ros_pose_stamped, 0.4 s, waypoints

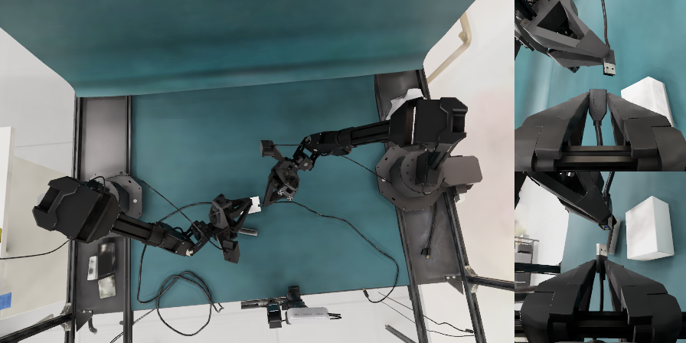R -38 -15 92, -61 66 -43, 60 3 -80, 8. L -46 44 91, 49 -80 -35, -59 -1 -81, 16. Camera -154 16 1007, 22 -1 -98, -9 -100 -1
right_pose: {position: {x: -0.0384, y: -0.0146, z: 0.0915}, orientation: {x: -0.692, y: -0.488, z: 0.069, w: 0.528}}
right_gripper: {position: 0.0076}
left_pose: {position: {x: -0.0460, y: 0.0442, z: 0.0908}, orientation: {x: -0.424, y: 0.704, z: -0.570, w: 0.004}}
left_gripper: {position: 0.0159}

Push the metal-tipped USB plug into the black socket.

right_pose: {position: {x: -0.0323, y: -0.0148, z: 0.1035}, orientation: {x: -0.706, y: -0.416, z: 0.114, w: 0.561}}
right_gripper: {position: 0.0000}
left_pose: {position: {x: -0.0499, y: 0.0404, z: 0.0983}, orientation: {x: -0.376, y: 0.696, z: -0.609, w: 0.067}}
left_gripper: {position: 0.0000}
